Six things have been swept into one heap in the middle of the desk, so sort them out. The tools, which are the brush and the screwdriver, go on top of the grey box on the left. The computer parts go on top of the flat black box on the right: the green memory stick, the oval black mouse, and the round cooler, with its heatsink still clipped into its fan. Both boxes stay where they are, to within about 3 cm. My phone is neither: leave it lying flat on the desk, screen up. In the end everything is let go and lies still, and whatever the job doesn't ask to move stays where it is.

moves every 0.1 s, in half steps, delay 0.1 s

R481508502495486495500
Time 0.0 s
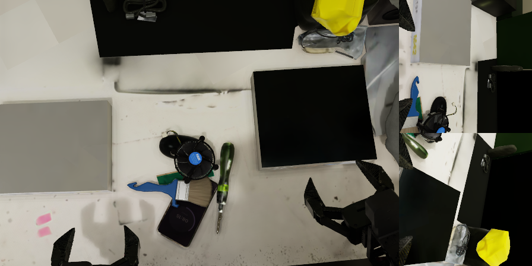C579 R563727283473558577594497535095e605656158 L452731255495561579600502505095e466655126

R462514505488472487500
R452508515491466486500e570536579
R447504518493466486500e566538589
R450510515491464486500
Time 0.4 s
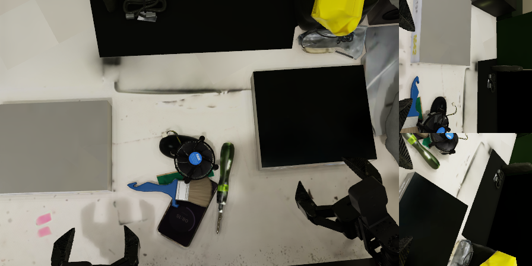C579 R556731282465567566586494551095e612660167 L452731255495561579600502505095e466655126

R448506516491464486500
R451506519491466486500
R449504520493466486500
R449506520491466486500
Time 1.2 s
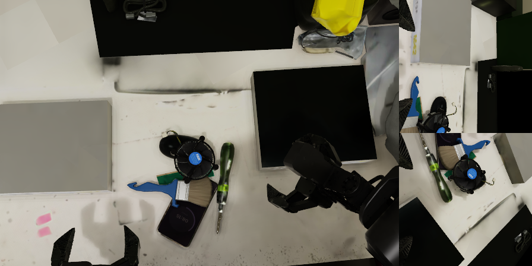C579 R537738283457585530550495586095e621673211 L452731255495561579600502505095e466655126

R456510524497466483500
R453508521502466482500
R458510524504466478500
R453510521504466480500
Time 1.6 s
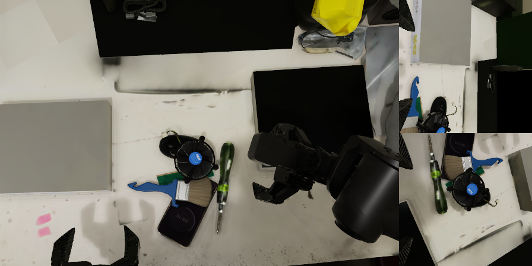C579 R528742285462591517528494596095e616673234 L452731255495561579600502505095e466655126

R453510523506466481500
R453510521506466481500
R451510519504466480500
R451510521504466480500
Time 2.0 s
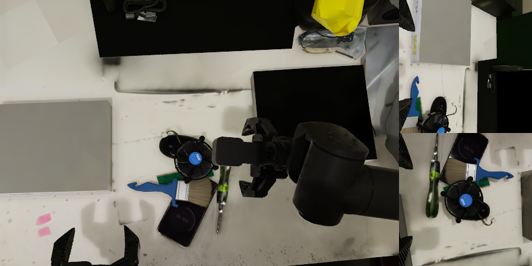C579 R519746286471595509503491600095e606669253 L452731255495561579600502505095e466655126

R451510521506466481500
R470502518506480489500
R473502515504482491500
R473508511502480488500
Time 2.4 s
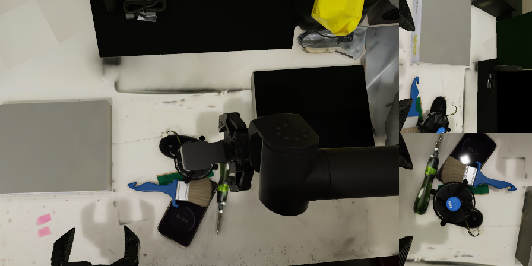C579 R512748288481598506483490598095e594664266 L452731255495561579600502505095e466655126

R467506512502478488500
R480502510504488493500
R485502511503490495500
R486504507501490494500
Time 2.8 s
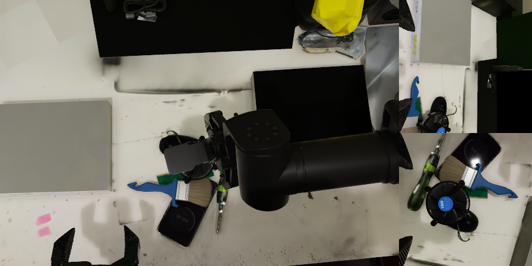C579 R507749289486599505471491595095e586660271 L452731255495561579600502505095e466655126

R484502509501490494500
R482502507503490495500
R484504507503488495500
R485504505501488494500
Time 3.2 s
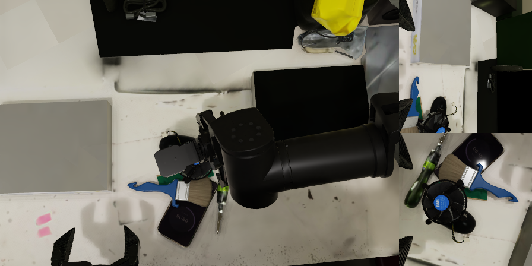C579 R505750289490599505464492593095e582658273 L452731255495561579600502505095e466655126

R491502506501492494500
R493498505
R497498504
R499498504
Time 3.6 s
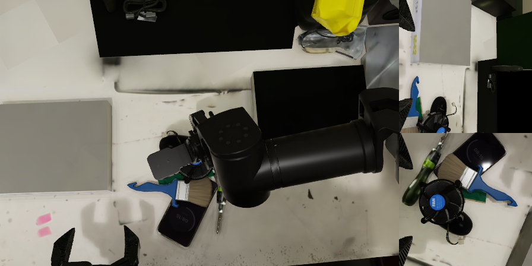C579 R503751290493600505460493591095e578657275 L452731255495561579600502505095e466655126

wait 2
R499528504
R497556504498500498500
R503574496497500495500
R498570498497500495500
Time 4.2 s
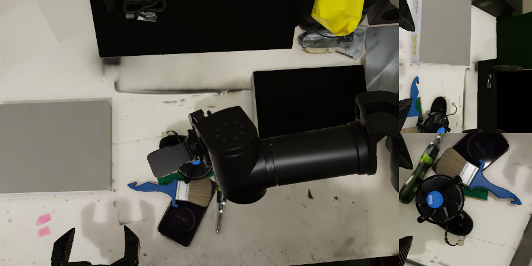C579 R503757291494600505460493591095e576659273 L452731255495561579600502505095e466655126

R501546496
R499536496
R496536497
R501532496
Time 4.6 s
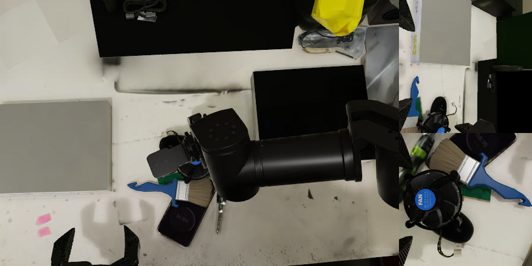C579 R502766291495600504460495591095e572662271 L452731255495561579600502505095e466655126

R492518490
R482508488
R478506487
R487504493
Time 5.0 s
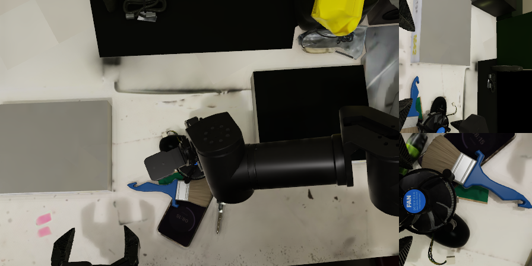C579 R500770290495600503460495591095e570664269 L452731255495561579600502505095e466655126

R491502494
R489500494
R485500491
R485502491
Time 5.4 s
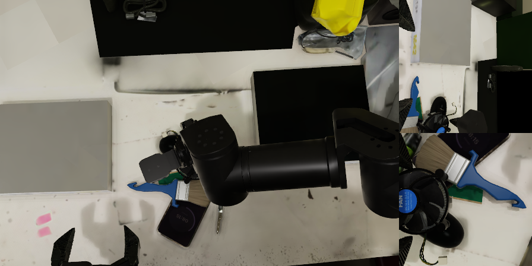C579 R498770289495600503460495591095e568664268 L452731255495561579600502505095e466655126

R487502491
R495500495500500500460
R498500498500500500460
R500500500500500500460
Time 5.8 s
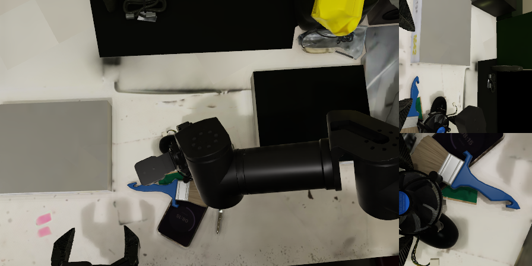C579 R496770288495600503459495591092e566664268 L452731255495561579600502505095e466655126

R500502500500500500460
R500502500500500500460
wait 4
R500484498
R500468498
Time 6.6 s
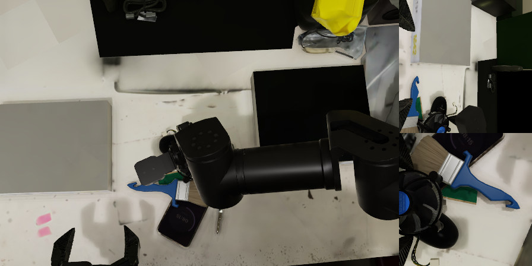C579 R496770288496600503459495591092e566664268 L452731255495561579600502505095e466655126

R498430502
R497400505
R494428509
R494472509
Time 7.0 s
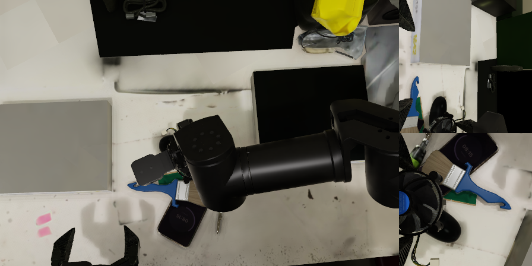C579 R496757287496600503459496591092e568660272 L452731255495561579600502505095e466655126

R504498503
hold
hold
R531492506500510500490 L507504504496508501500
R558486514500516498490 L515510505491518504500
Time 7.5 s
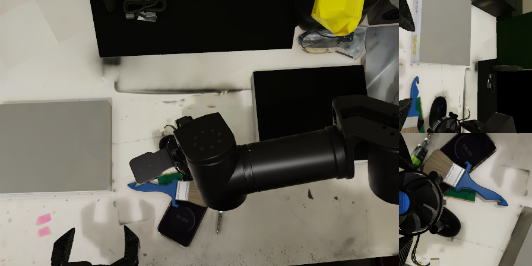C579 R497755288495600504460495592092e570659273 L452731255495561579600502504095e465655126

R574486517498520498490 L518508512491522504500e420512515
R547490509498514500490 L513504509493514503500e428506512
R549490510498514500490 L513504509493516505500
R559488510498516500490 L519508508491518502500
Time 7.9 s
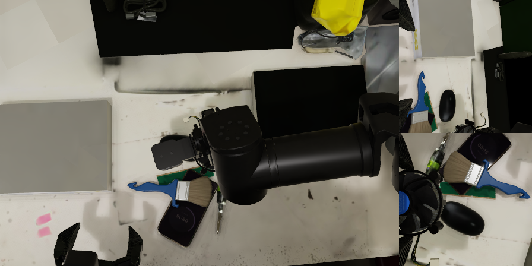C579 R508752291497600503471496595092e579659273 L455733256503566575600504493095e454657129

R574488517498520498490 L520506512491522504500
R551494510498514500490 L512504511493514503500
R549498510498514500490 L512502511495514503500
R561500512498516500490 L517508507491518502500
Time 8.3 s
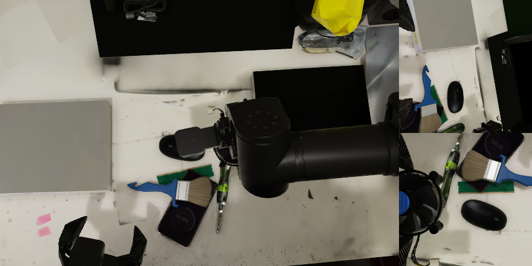C579 R520751294498600503481497598092e588658272 L458735257510571570598506481095e446660133

R576502517498520500490 L518508510489522504500
R553502509498514500490 L512502511495514503500
R551506508498514498490 L514502513495514503500
R559510510498518500490 L519510508491518504500
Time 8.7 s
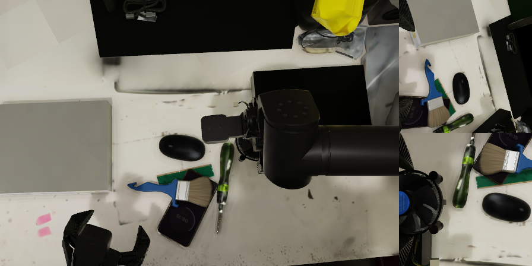C579 R532751296499600502492498600092e597659270 L461737258516576564595506469095e439663139

R577514515498522500490 L518508514491522504500
R554510507498514500490 L512504511493516503500
R547516507498512500490 L510506510493516505500
R553524511498514500490 L519510508491520504500
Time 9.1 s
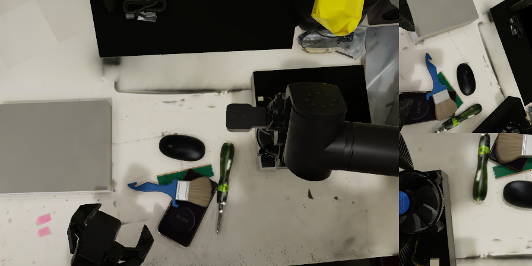C579 R543753299499600501503499600092e604659266 L464739259522580556590506457095e432666147

R571530514496520497490 L520510512491522504500
R544540505498512498490 L522512513487526506500
R514550501 L526514513484532507500
R497534493 L527512520484534507500
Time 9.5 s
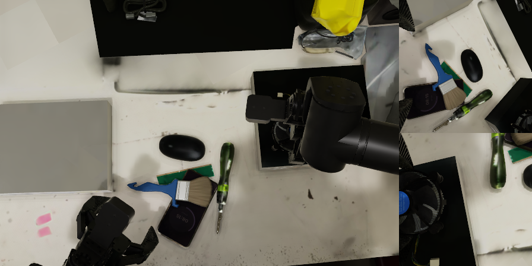C579 R552760302501600501512499599092e608660263 L468742260528586544581504442095e424669159

R497512495 L527514520484534507500
L526514522489534512500
L524514521495534517500
L527514518495534517500
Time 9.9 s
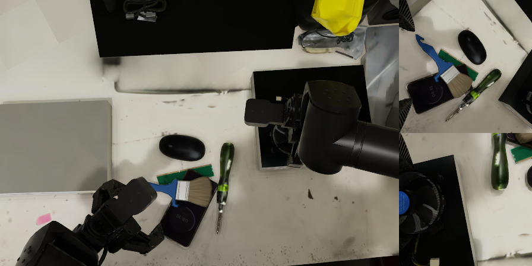C579 R552763301501600500512500599092e607662262 L474746262530591528565501424095e416670180

L525516517494534519500
L523516519496534520500
L527514518496534518500
L525516517494534519500
